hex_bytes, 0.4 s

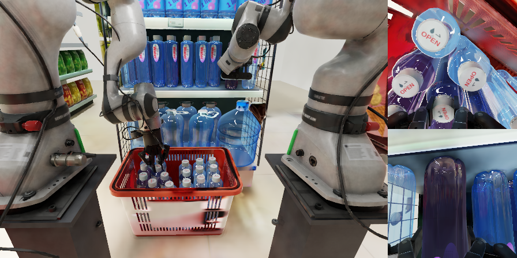R 186 92 986, 7 34 94, -100 -2 9, 64. L -149 487 716, 13 98 -17, 80 0 59, 30. Camera 735, 0 39 92, 100 -1 0

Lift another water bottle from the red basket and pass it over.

7F48048078007F48033328057FE7FE7F37F7801FFE
